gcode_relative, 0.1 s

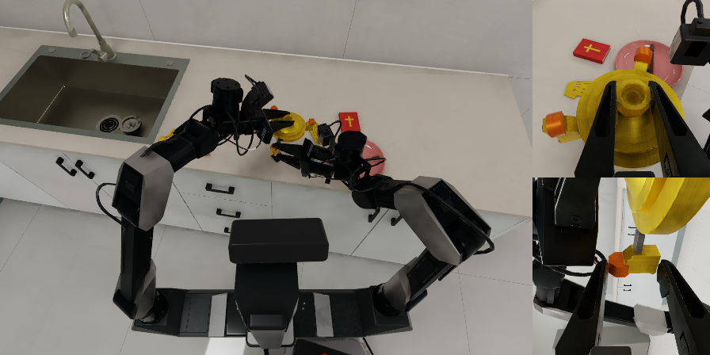R 313 -33 189, 42 90 -9, 4 -12 -99, 38. L 392 -59 218, 30 -91 -28, -95 -32 0, 27. Camera -115 -7 798, 50 1 -87, -2 -100 -2

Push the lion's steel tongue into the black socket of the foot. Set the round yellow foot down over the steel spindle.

T1 G91 G1 X0.5 Y-0.7 Z0.6 A0.1 B0.4 C-0.1 S0.0
T2 G91 G1 X0.0 Y0.0 Z0.0 A0.0 B0.0 C0.0 S0.0
